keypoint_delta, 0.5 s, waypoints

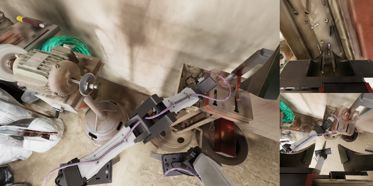R 287 197 127, 8 71 70, 99 1 -12, 87. L 319 609 297, 38 78 49, 77 2 -63, 25. Camera 1552, 3 88 47, 100 -4 0

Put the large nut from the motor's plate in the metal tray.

R500500500500500500500500500 L475393491517495496489496515
